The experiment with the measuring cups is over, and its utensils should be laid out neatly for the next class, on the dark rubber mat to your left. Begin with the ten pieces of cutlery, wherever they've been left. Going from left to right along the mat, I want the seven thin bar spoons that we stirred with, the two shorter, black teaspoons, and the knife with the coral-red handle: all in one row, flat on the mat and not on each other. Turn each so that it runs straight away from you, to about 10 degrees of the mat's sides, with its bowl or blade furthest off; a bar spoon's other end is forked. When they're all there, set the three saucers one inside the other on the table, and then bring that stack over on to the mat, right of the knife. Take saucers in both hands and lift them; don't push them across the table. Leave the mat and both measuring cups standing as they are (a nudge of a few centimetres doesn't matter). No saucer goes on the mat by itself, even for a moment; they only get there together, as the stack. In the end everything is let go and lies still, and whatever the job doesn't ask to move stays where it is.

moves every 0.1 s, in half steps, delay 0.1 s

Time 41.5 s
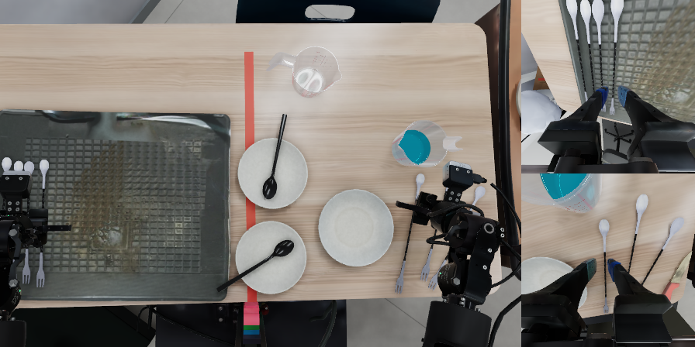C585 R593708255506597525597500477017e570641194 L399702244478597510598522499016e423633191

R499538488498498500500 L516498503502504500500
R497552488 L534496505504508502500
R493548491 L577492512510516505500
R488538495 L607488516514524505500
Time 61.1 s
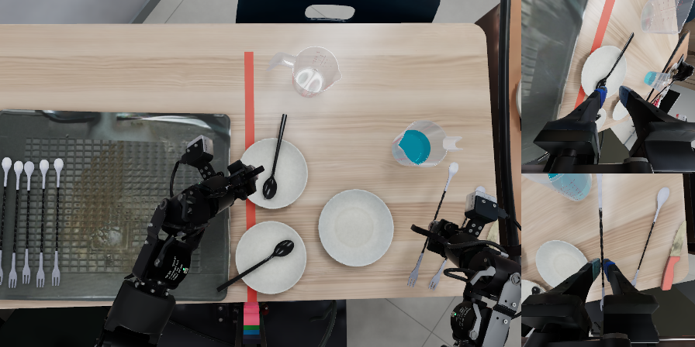C585 R588694245500594533592513463004e569644178 L506694267549579537575441529020e458649201

R376466551506510523497 L527482488532542534500
R378482555502508522497e477512538 L527480488533544537500
R379494561500508524497e476508548 L531476484533546537500
R379504559498506526497 L531476486533546537500
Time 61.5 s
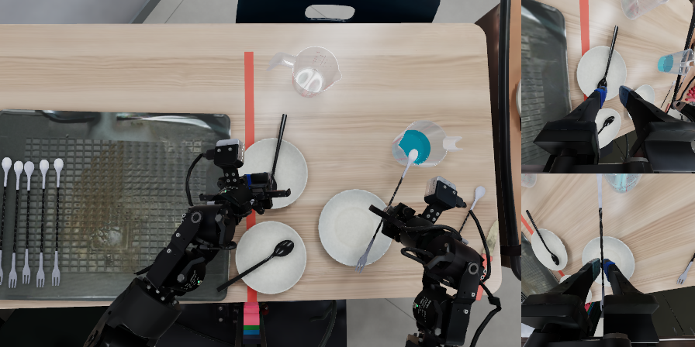C585 R559693254484593532584530455004e560648185 L512689265539582543592463487020e456648203

R379508565498510530497 L529482486533546537500e503496510
R385510568500512532497 L527488484533544539500e507498509
R396510570502514530497 L531494482530540534500
R401510569502516532497 L536498481528542530500
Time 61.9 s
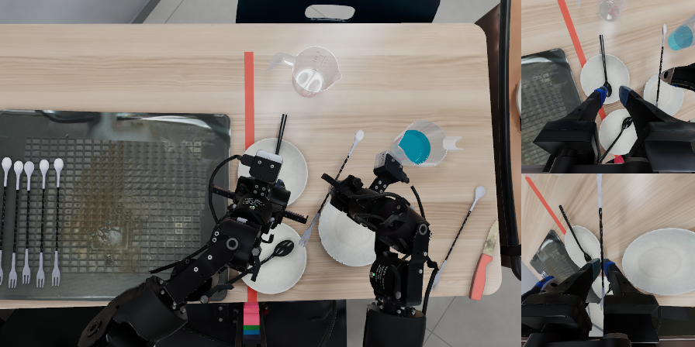C585 R538696265468589532574544449004e551649194 L516688263531580551591491459020e457646205

R430504553502512524497 L523500488520530522500
R459500539503510516497 L515502491513520515500
R490496525503508508497 L508500497507510509500
R505492516e510496507 L504500496e506504494
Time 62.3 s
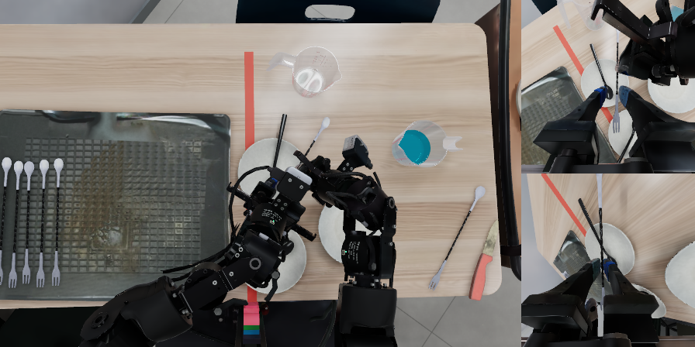C585 R526699271459585533564553444004e544648200 L519687262530578555584506446020e457646207

R507490511e512498503 Le505504492
R513492511 L500502496
R517492511
R515492511
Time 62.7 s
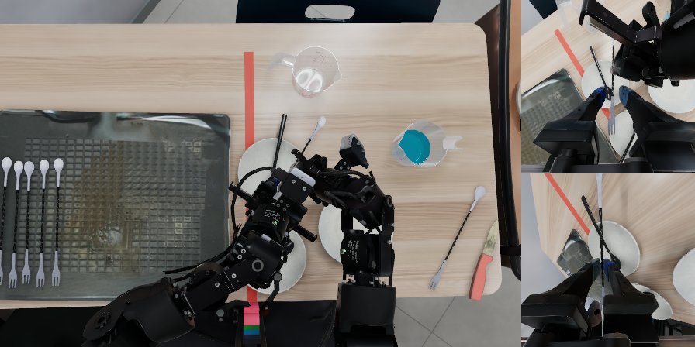C585 R525698271457584533563554444004e544648200 L519687262530578555583507445020e458646207

R511494509
R506496506
R504498502
hold
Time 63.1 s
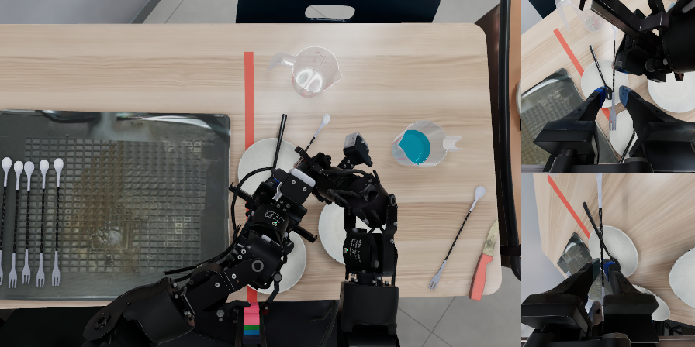C585 R526698272458584535563554445004e545648201 L519687262530578555583507445020e458646207

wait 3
L498516496498502500500
L497532492498504498500
L498542494
L498544502
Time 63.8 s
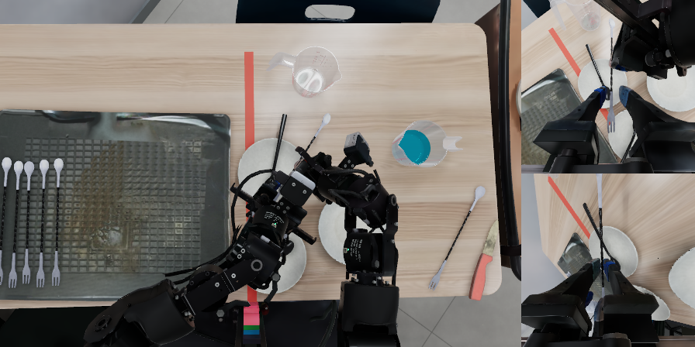C585 R526698272458584535563554445004e545648201 L519692261532578554582506443020e458647205

L498528504498500502479
L502508500500500500479
L502498500500500498491
L502498502
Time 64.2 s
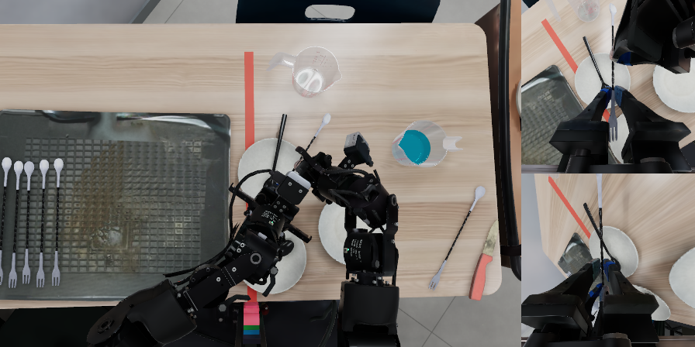C585 R526697273458584535563555444004e545648201 L519696261532579553582506442005e459647205

L502498502
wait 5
R500500500500498500514
R498500500500498500514
R500500500500500500510
hold
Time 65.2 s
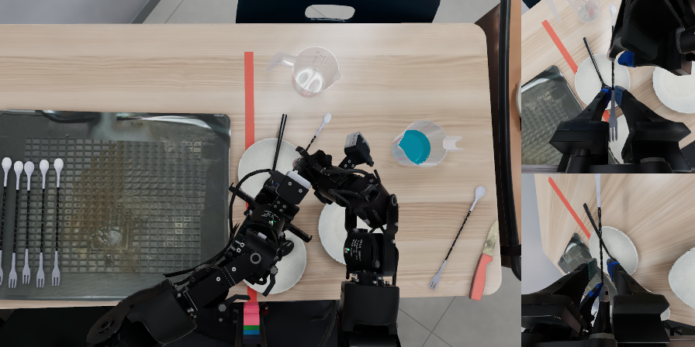C585 R526697273458584535563554445016e545648201 L519695261532578553582506443005e459647205

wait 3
R510488499
R520474498
R561474487501500490500 L482502495502498500496
R592484471499498484500 L467504489502496498496
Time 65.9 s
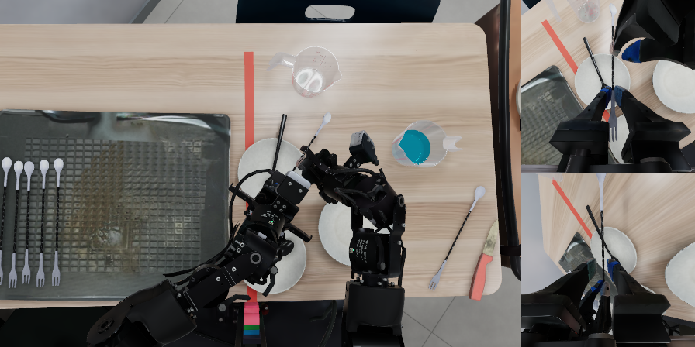C585 R531693272459584535564554446016e549648199 L519695261532578554582505443005e456647203

R618506457498498476500 L425512480502488494496
R622518453500498472500 L398512474503482492496
R622526447498498472500 L376516465503480492496
R622526447498496472500 L374512464505482488496
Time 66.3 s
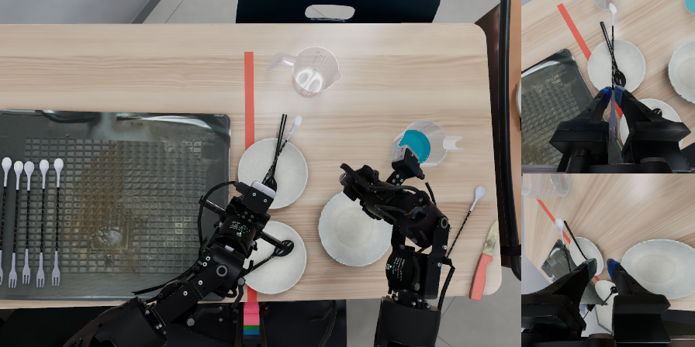C585 R558696262476591533575539447016e560647191 L497698255530574560589501454005e442646192

R624524447498496472500 L368514462503480490496
R624524447498498472500 L368512464505480490496e432464419
R622526447498498472500 L372512462505482490496e444458424
R622528445498498472500 L368516462503480492496
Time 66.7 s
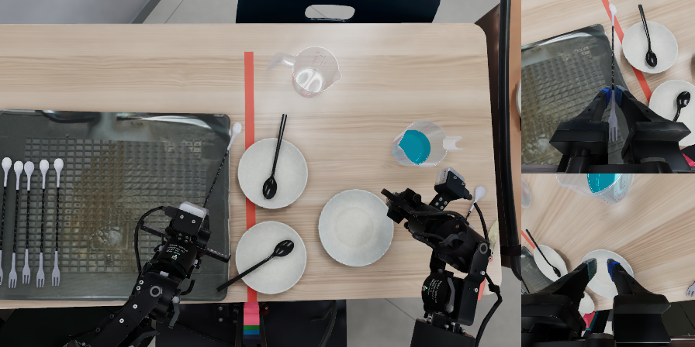C585 R583701252494594534583523450016e569644184 L472700248528570566594494467005e428639178

R625528443498498472500e540476469 L366514464503480492496
R625526443496498474500e540474477 L366514464505480492496
R616526445496498476500 L362518462502480494496
R608526448498498476500 L365518460503480492496
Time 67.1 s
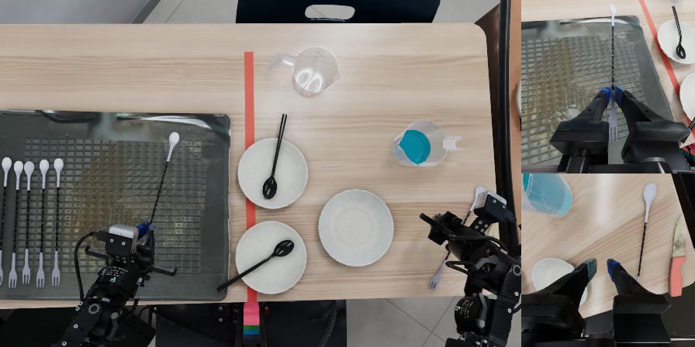C585 R605705244509594534587509452016e575641180 L450702242524566571597488478005e421631170

R579520458497500482500 L362516462503480492496
R552512470497500490500 L362516462502478494496
R523506488 L366520464502480494496e503500490
R511502493 L374524464502482494496
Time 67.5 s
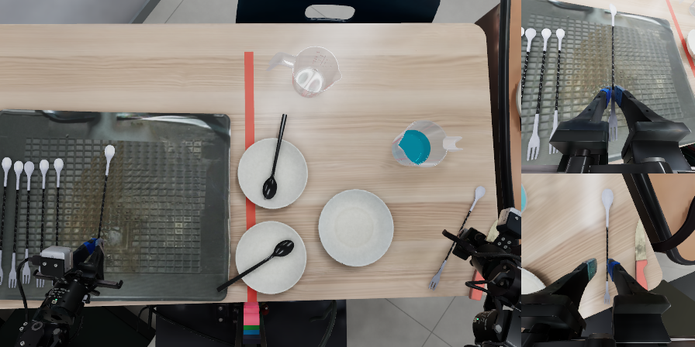C585 R617708237518593532588500452016e577638180 L424705235519562576598481491005e419627168

L414534475500484496495
L455544489500492500495
L488534499
L496528496
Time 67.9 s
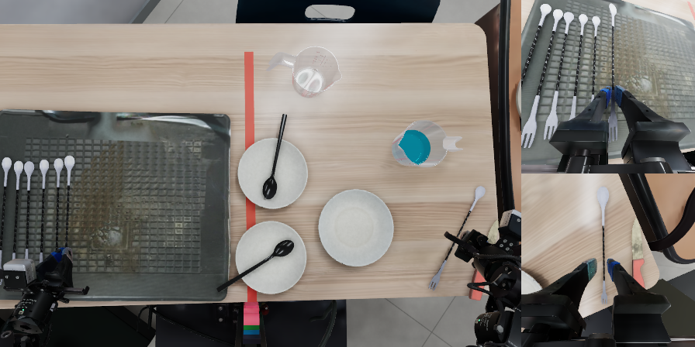C585 R617708237518593532588500452016e578638180 L412712231515562577598479498005e422632170

L498514500500500500514
L502506500500500498512
L502498498500500498509
L504494496
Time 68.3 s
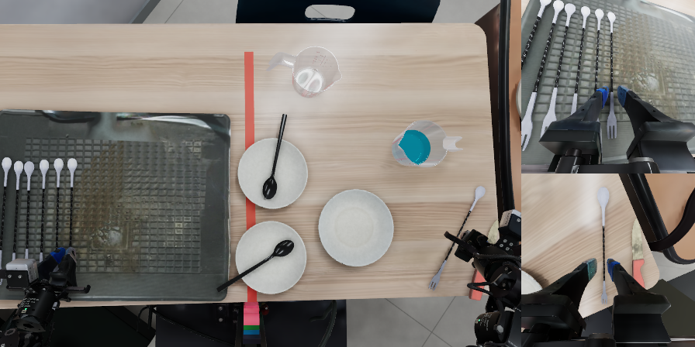C585 R617708237518593532588500452016e578638180 L411714231514561578598479499016e423633170

L501468490
L495444484
L495440486
L503450486
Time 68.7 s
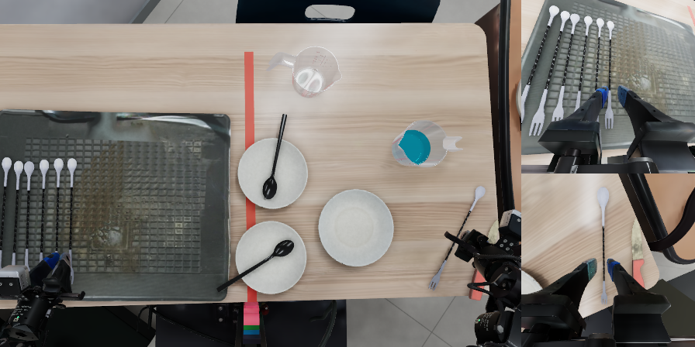C585 R617708237518593532588500452016e578638180 L411705229514561578598479499016e419627167

L505472490
L502490498
hold
hold
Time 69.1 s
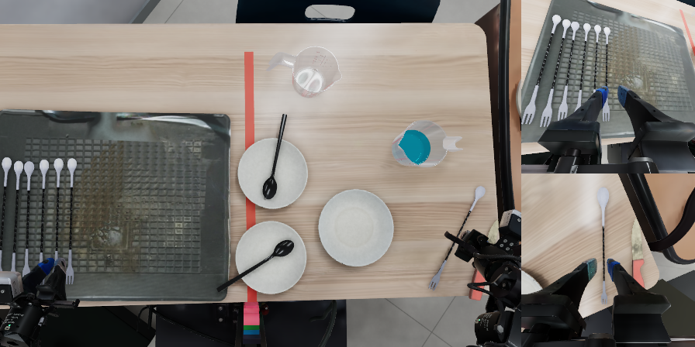C585 R617708237518593532588500452016e578638180 L412702228515561578598478498016e417622165

hold
R500510500
R500518500
R496534500
R494546498498502500500
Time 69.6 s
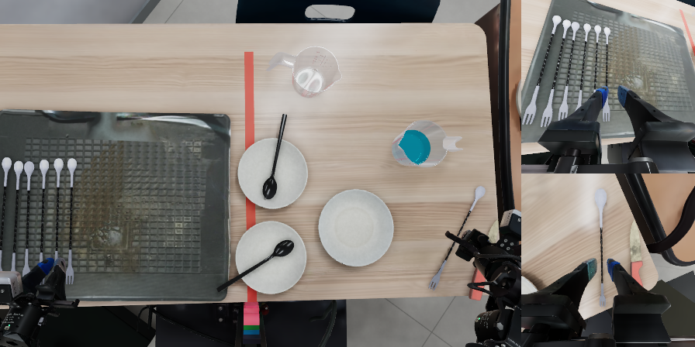C585 R619710238520592533588498452016e577638182 L411702228515561578598479498016e417622165

R488544497
R486536497
R492526499
R490522499
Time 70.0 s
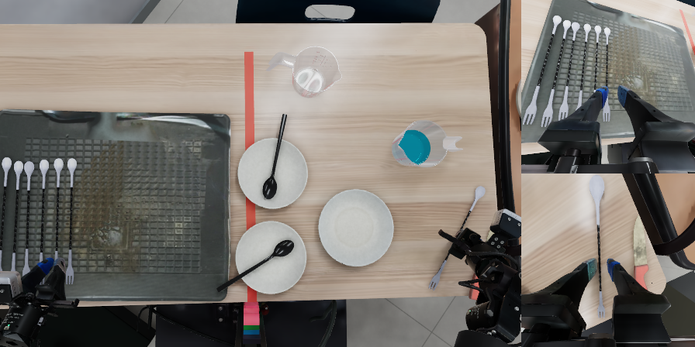C585 R618716238520592532587498451016e576639187 L411702228515561578598479498016e417622165

R490514497500500504484
R492508499500500504484
R492508497498500502495
R492508495
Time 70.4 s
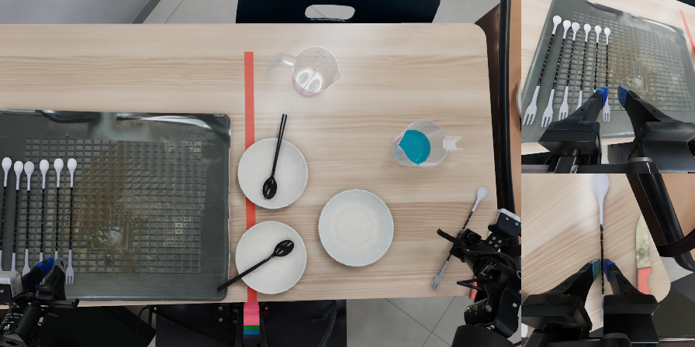C585 R618717238519592533587499451004e576639189 L411702228515561578598479498016e417622165

R492508495
R492508495
R492508495
R492506495
R492506495
R492504499
R492504497
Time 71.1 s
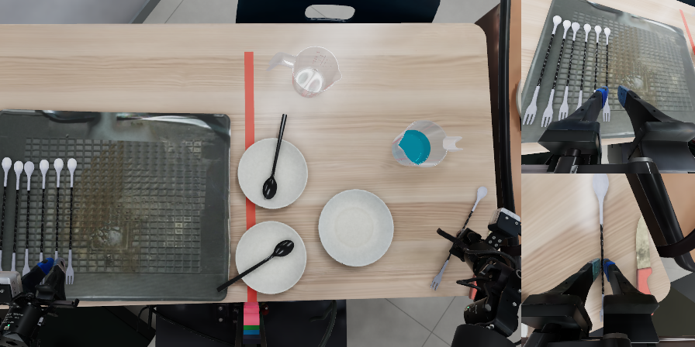C585 R618717238520592533587499451004e576639189 L411702228515561578598479498016e417622165

R494504498
R494504498
R496504498
R496504498
R496504498
R496504498
R496504498
R496504498
R496504498
R496490498 L518498501500504502500
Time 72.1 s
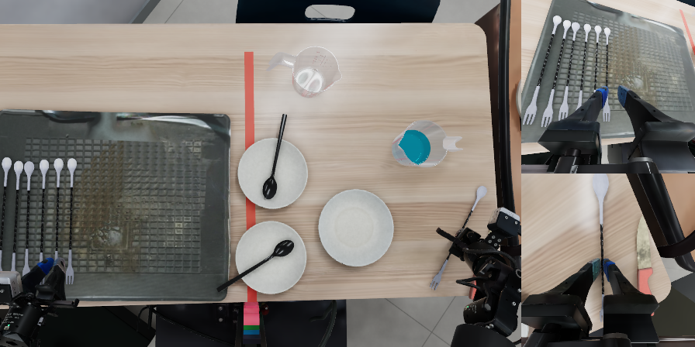C585 R618717239520592533587499451004e576639187 L411702228515561578598479498016e416621165

R496474496 L536496505500506504500
R472454498504504506497 L579490510502514506500
R453436507511506511497 L611486514501520508500
R420442518519504515497 L637478518504522506500
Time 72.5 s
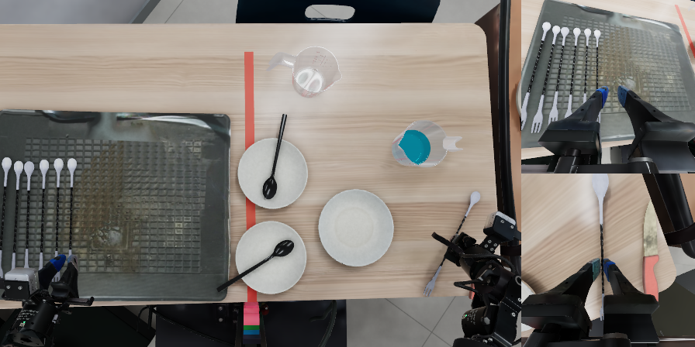C585 R607711236511594533586507449004e573641177 L427700231517561577598486489016e416621165

R398456518521506520497 L643474517504522506500
R384462519520508522497 L645468515502522506500
R390458524521508520497 L645464517502522506500
R393452532521506518497 L641454523506522504500
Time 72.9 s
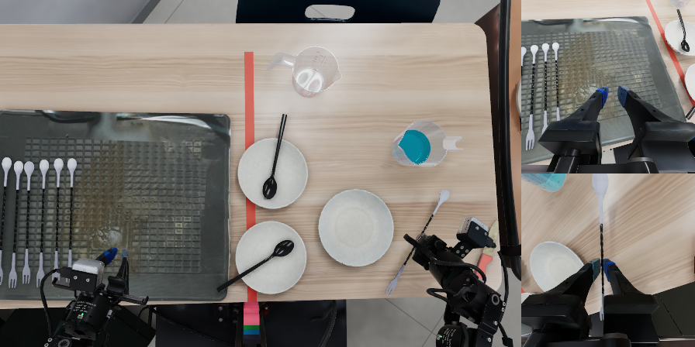C585 R582705238498590543580527447004e566645168 L453694234524563574596495473016e418625165

R395450532519508515497 L639450520506522504500
R395454540519508515497 L639452520504522506505e539562511
R390462546519506517497 L641454521504520504505e555574516
R393472556519506517497 L643468521504518504500
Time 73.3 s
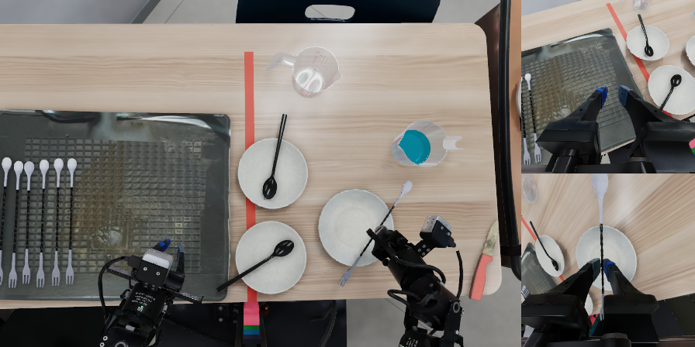C585 R562700243489586550573541446004e556648165 L476687238529564571592502461020e425634169

R397476564519506519497 L645480521504522506500
R407482567517506519497 L645496521504522506500
R417490566513506517497 L641508521503522508500e607560542
R446496548509504511497 L633520516501522508500e610546536
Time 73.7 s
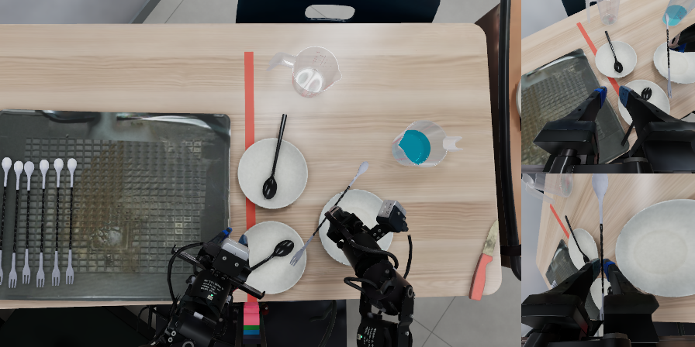C585 R538698255477577559563558448004e547651170 L508686243536564568584509446020e444648178

R469494536508502507497e504502522 L627526516501520508500
R497494520e521500512 L589524513501514508500
R511494513 L560516506502510504500
R521494510502504494497 L526508504
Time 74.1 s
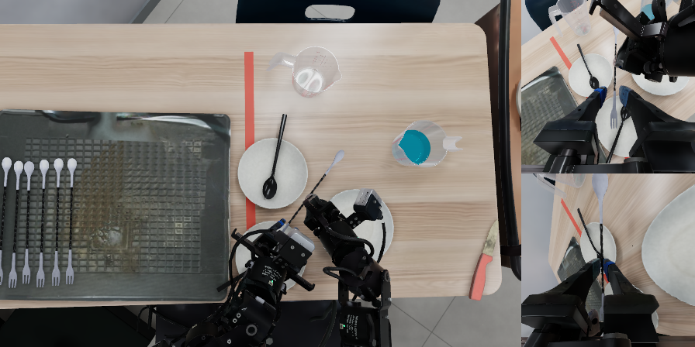C585 R533698258474575560560562449004e545652172 L523690245539566565579513440020e457653183

R517494509502504494497 L512502501
R517492509502502494497 L506496500
R515492509 L506496500
R514494507 L506496500
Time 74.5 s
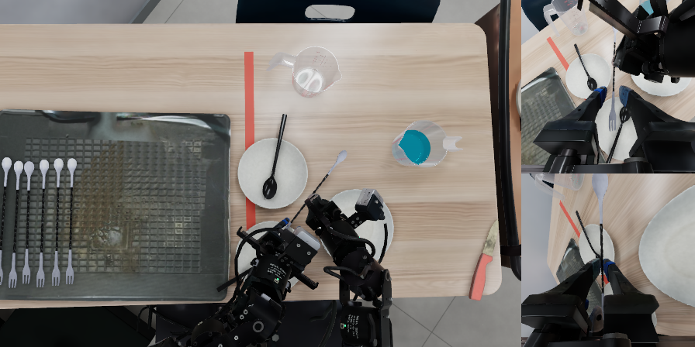C585 R534698258475576560561561449004e545652173 L524691245539566564578513439020e458653184

R508496505 L506496500
R506498502 L506496500
R504498502
hold
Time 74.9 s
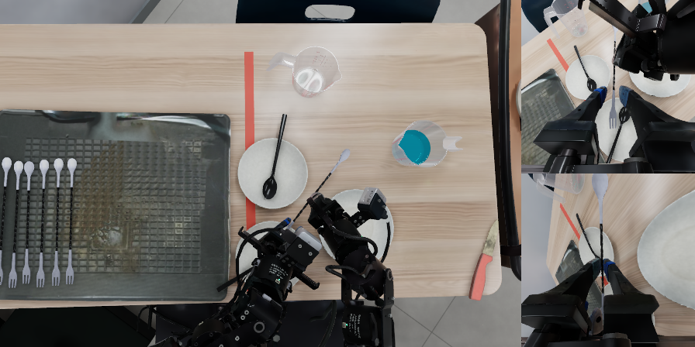C585 R535698258476576561561560449004e546652173 L524690245540565565578513439020e459653184

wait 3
L500518500
L500534498
L500546502
L501544508
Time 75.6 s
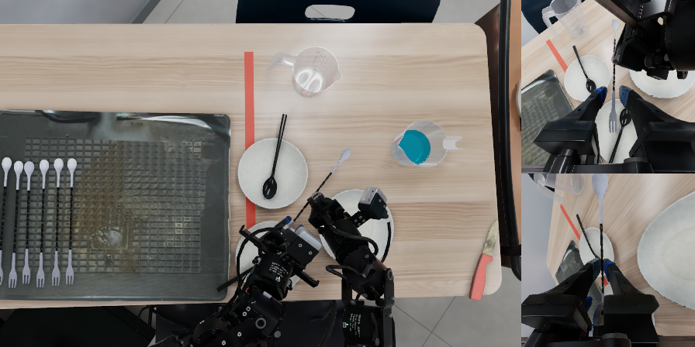C585 R535698259476576561561560449004e546652173 L525695245540564565578514438020e459653184

L500528506498498500479
L495508508500496500479
L498500504500498500491
L500500502500498498495
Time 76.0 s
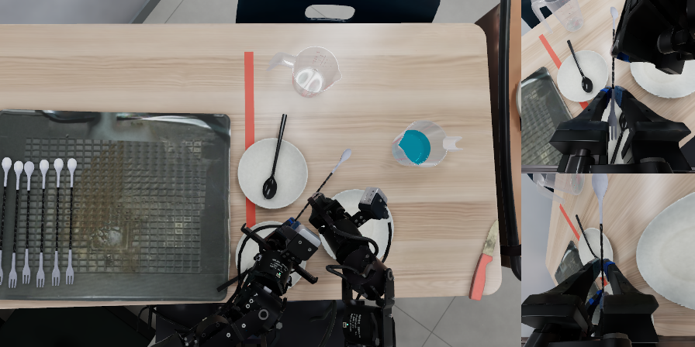C585 R535698259477576561561560449003e546652173 L525699246540565565578514438005e461653184

L500500502498498498495
L498500502498498500495
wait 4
R498500500500500502514
R498500500500500502514
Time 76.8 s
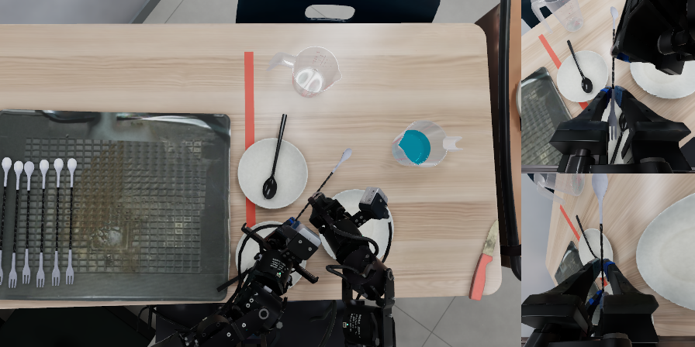C585 R535698259477576561561560449006e546652173 L525699246540565565578513439005e461653184

R500500500500500500510
hold
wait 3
R508488495
R517476489
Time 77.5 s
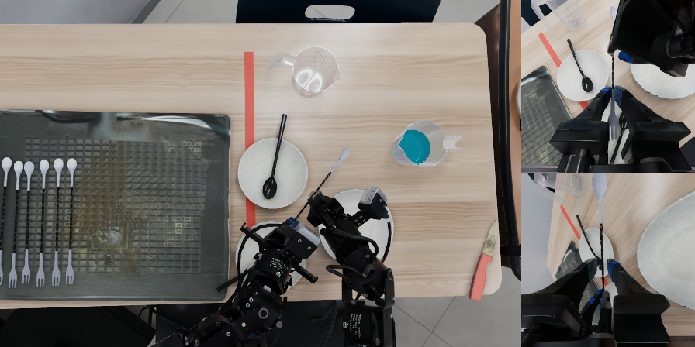C585 R535697259475575561561561449016e547651172 L525699246539565564578513439005e461653184

R525470486
R526474480
R506488494499496492500 L484500497500498498496
R491506507499494486500 L468502496500494496496
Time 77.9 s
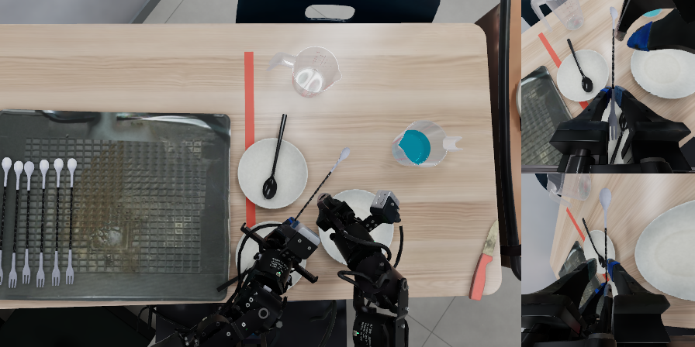C585 R539692257477576561563559450016e549651173 L525698246540565565578513439005e459653183

R464522527498484470500 L429506491498488494496
R451532542499476454500 L399512484497484492496e429488461
R434534553500470448507 L377512483497480490496
R430540555498470444507 L373508480497478490496
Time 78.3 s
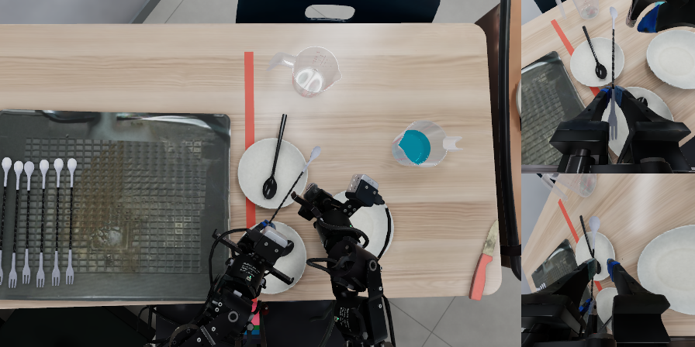C585 R531697265492580559584537461019e547651182 L507700244537563568585507448005e448650177

R432538555498470446505 L369508480497478490496
R436536551498472448500 L371510480497480490496
R457526535499482462500 L369510482499478490496
R470518520498488476500 L369510482499478490496
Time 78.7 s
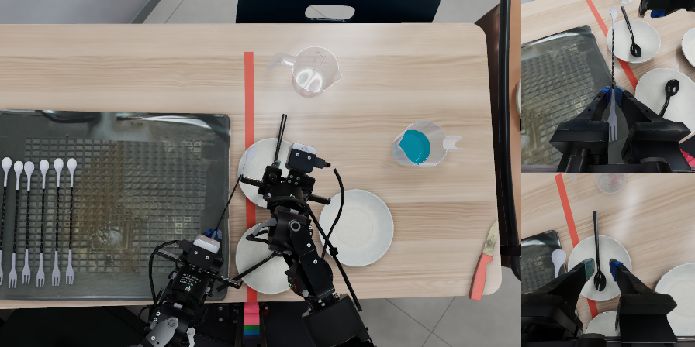C585 R519702276509580559597505478023e540650196 L481702240531562572593498462005e435643168

R491512507497494488500 L369510480497480492496
R496504502 L367512480496480494496
L365512480497478492496e472462474
L365514480495478492496e479466480
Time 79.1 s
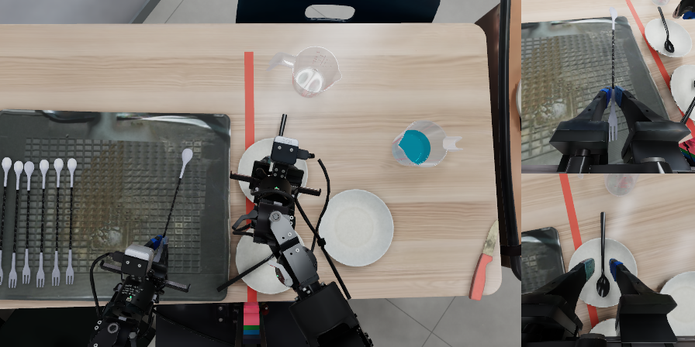C585 R518703277512580559598500480023e537648200 L456703237526560575596489476005e426634163

L363514480495478492496
L363512480497478492496
L369516480496478494496
L377520479496480494496
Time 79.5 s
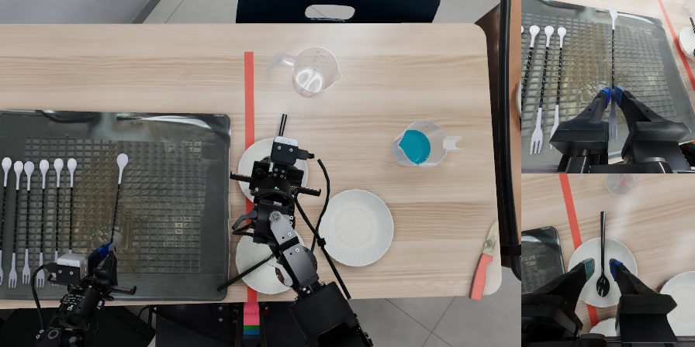C585 R518704277512580559598500480023e537648200 L428707232518561577598480493005e423631163

L419532486496488496496
L454538497500492500496
L488534497
L505530492
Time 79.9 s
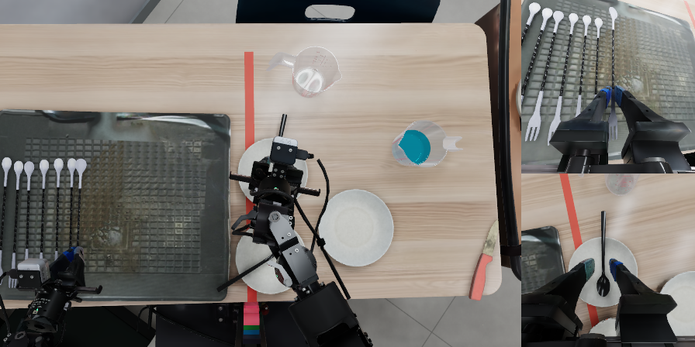C585 R518704277512580559598500480023e537648200 L419712231515561578598479498005e424633165

L500514498500500500514
L502506500500500500513
L504500496498502498509
L504496494
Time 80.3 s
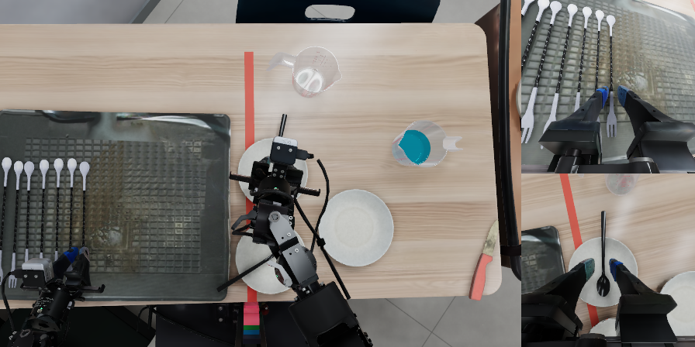C585 R518704277512580559598500480023e537648200 L418714232514561578598480498016e425634166

L501470486
L498446480
L497442482
L503450486
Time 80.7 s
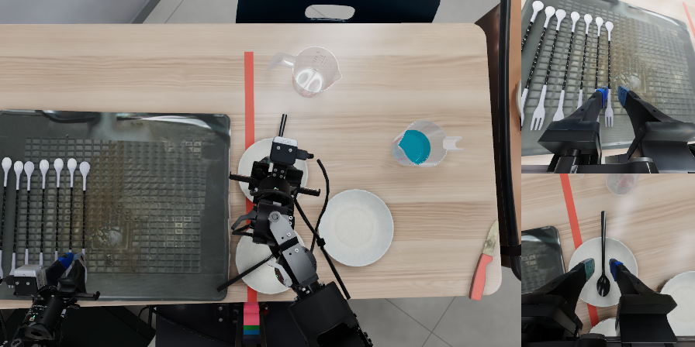C585 R518704277512580559598500480023e537648200 L418705229515561578598479498016e422628163

L503472490
L502490496
hold
hold
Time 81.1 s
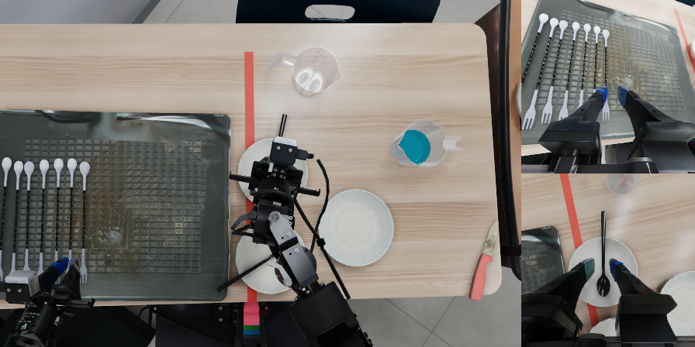C585 R518704277512580559598500480023e536648200 L418702228516561578598478497016e419624161

hold
R500510500
R500520500
R500536498
R500546498
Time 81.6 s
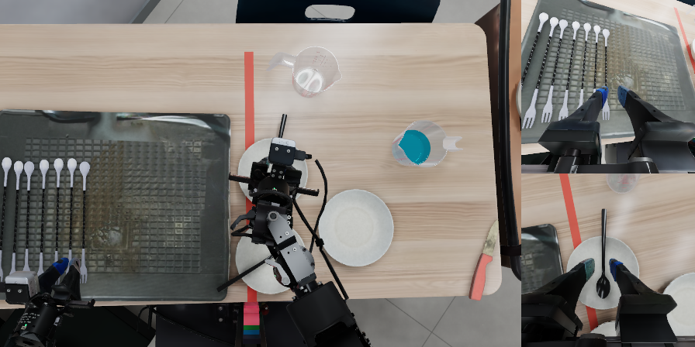C585 R518707277512580559598499481023e535648201 L418702228516561577598478498016e419623161

R500542496
R500532498
R502514500500502502477
R502504500500502502477
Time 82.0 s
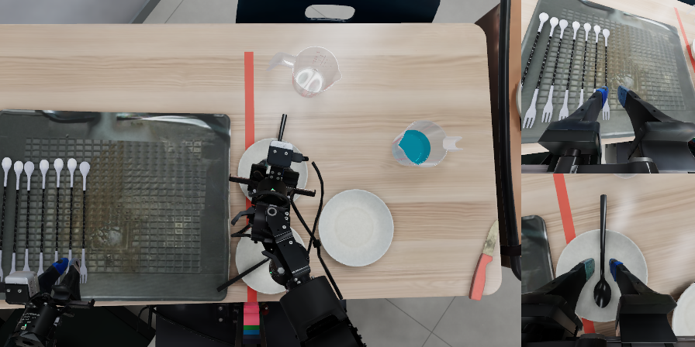C585 R518713277512580559598499481011e533647202 L418702228516562577598478498016e419623161

R502502500500502502489
R502502500500502502494
R500502500500502502494
R500502498500502502494
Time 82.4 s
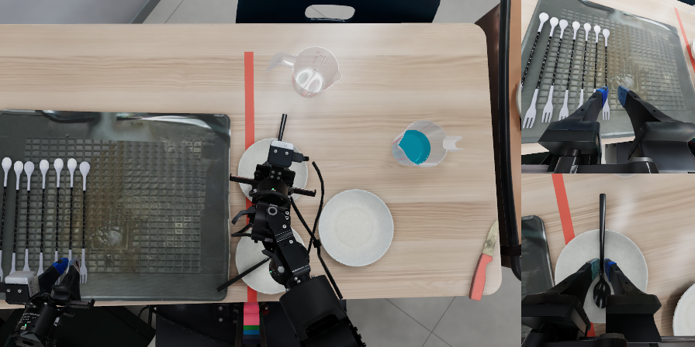C585 R518713277512580559598499480006e533647202 L418702228516562577598478498016e419623161

R500484498
R500466498
R499452486504478494494 L514498501504508504500
R501452466507458488494 L528496502506516506500
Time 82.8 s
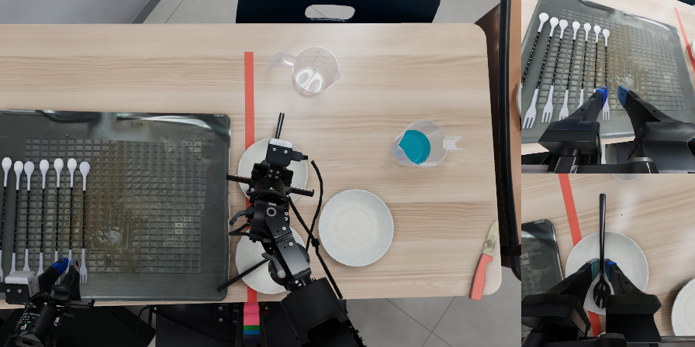C585 R516707276509580559599500485006e537648199 L419702228516561577598480496016e419623161

R492472447509442487494 L562492503509536511500
R484484441511434487494 L590490501511552517500
R487494435509432487494 L608486504513562519500
R489494435509432485494 L614482507515564519500
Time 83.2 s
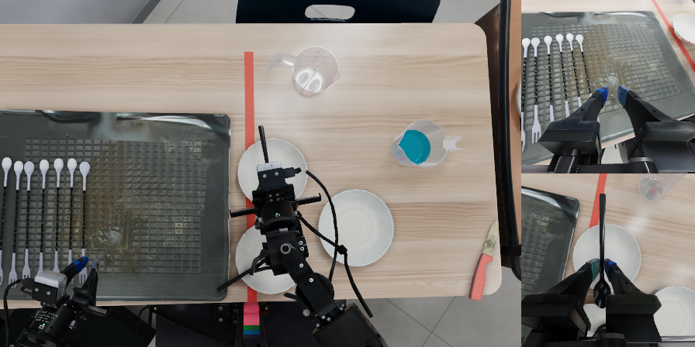C585 R513703265487576563595492530006e551650190 L434700228534560573592493462016e418623162

R489492437509432485494 L614480509517564517506
R487492437509432487494 L614480505515566517506
R489492437509432487494 L612482506515566519506
R489494435509432487494 L614480507515566519500
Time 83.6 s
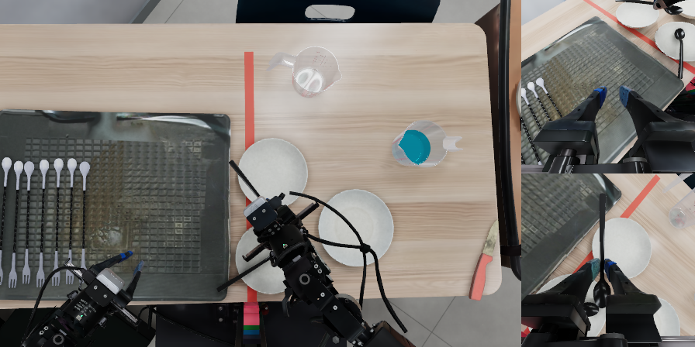C585 R509701253464575556569480570006e564646186 L456697229556560557565512425023e417624167

R487494433509432487494 L614482505515566519500
R487494435509432487494 L616482505517566517500
R488492441509436487494 L612484504515562515500
R492492449509440487494 L608484504513558515500
